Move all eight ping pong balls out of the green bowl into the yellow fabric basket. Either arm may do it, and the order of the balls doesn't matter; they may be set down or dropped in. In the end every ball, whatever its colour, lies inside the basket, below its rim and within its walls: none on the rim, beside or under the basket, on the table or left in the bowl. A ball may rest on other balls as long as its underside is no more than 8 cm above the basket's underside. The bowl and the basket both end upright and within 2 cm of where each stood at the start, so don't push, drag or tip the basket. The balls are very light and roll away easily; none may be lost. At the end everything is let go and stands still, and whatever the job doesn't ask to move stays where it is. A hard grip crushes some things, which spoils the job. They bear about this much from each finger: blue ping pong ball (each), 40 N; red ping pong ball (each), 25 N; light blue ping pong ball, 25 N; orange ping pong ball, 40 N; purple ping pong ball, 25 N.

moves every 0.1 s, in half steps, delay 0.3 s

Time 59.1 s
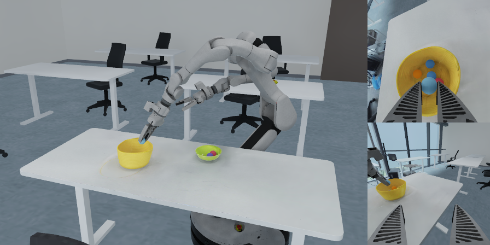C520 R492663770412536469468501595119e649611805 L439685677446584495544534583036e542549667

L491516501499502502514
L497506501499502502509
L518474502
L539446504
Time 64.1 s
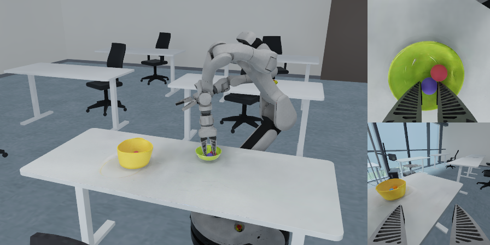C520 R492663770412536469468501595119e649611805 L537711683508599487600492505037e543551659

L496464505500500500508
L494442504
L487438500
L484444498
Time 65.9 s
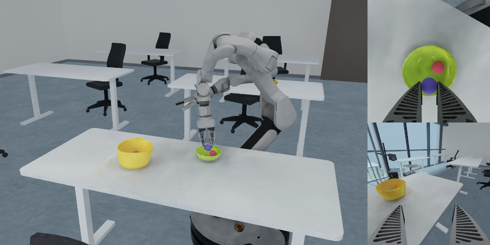C520 R492663770412536469468501595119e649611805 L532697684507599488600494507036e548540658

L424480498508484514500
L425478496507484515500
L425476496507484515500
L425474496507482515500
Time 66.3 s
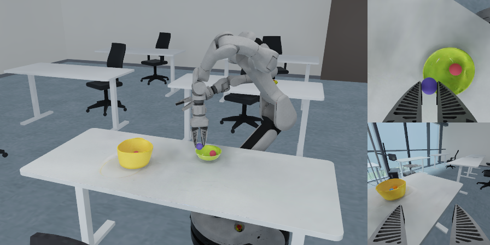C520 R492663770412536469468501595119e649611805 L518694683499600493598503519036e550539655

L425474496507482515500
L426474494505484515500
L426474494505484515500
L426474494507484515500
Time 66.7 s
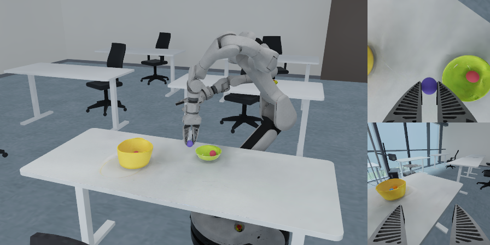C520 R492663770412536469468501595119e649611805 L504689682489599496595511531036e552539651

L427476495507482515500
L427478495506482513500
L427480495506484513500
L427482495505484515500
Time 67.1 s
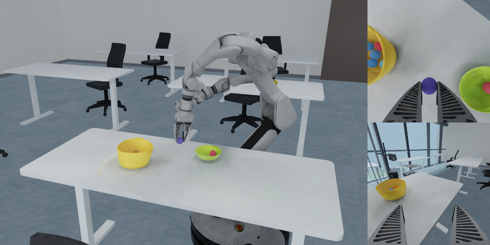C520 R492663770412536469468501595119e649611805 L490683681480598498589519542036e553539649

L429484495507484515500
L428488493508484514500
L428490493506482513500
L426494494506482513500
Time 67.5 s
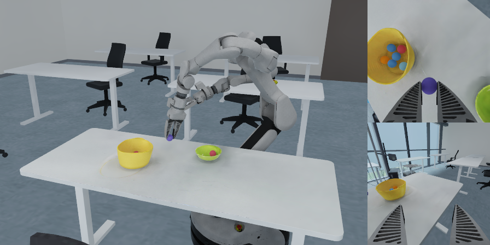C520 R492663770412536469468501595119e649611805 L476679680470596499581526552036e553540649

L427498497506484513500
L427504495505484515500
L429508497505484515500
L431518496508484514500
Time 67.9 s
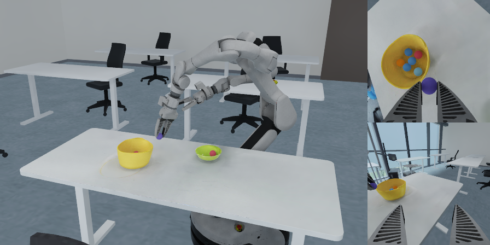C520 R492663770412536469468501595119e649611805 L459676678461592499570531564036e550544649

L431526496508484514500
L437538496506484513500
L441546498506484513500
L456550499507486511500
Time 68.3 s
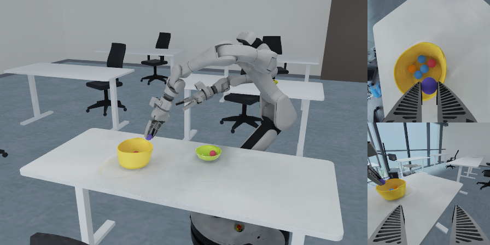C520 R492663770412536469468501595119e649611805 L445679677452587498559534573036e546552651

L466550500505488510500
L476542502504490508500
L484534503502492505500
L491518501501496503514
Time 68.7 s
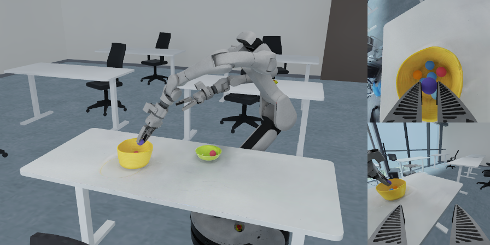C520 R492663770412536469468501595119e649611805 L437687676445584496550536579036e543559652

L497506501502498501508
L516472502
L537444505
L550422503
